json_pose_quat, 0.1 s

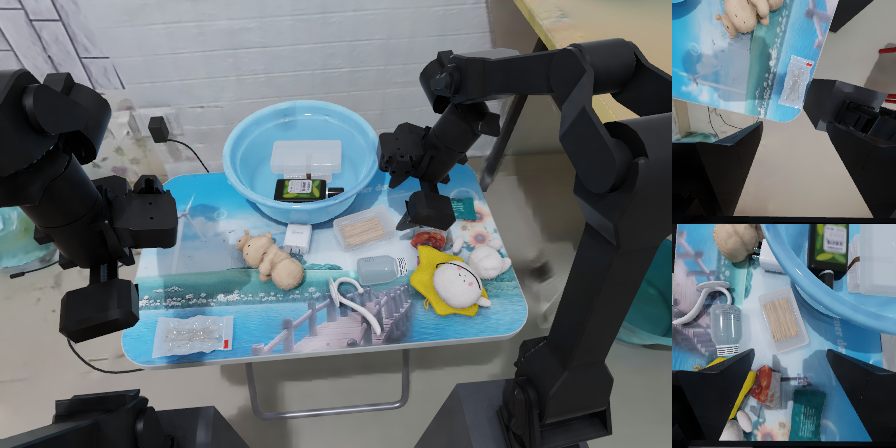R 335 -122 61, 1 41 -91, 100 -3 -1, 85. L 169 232 148, -1 0 -100, -97 -24 1, 73. Camera -97 9 578, 61 -4 -79, -8 -100 -1
{"right": {"position": [0.335, -0.122, 0.061], "rotation": [0.146, -0.703, -0.680, -0.147], "gripper": 0.085}, "left": {"position": [0.169, 0.232, 0.148], "rotation": [0.005, 0.787, -0.617, -0.003], "gripper": 0.073}}

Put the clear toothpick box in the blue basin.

{"right": {"position": [0.336, -0.116, 0.045], "rotation": [0.149, -0.704, -0.679, -0.146]}}
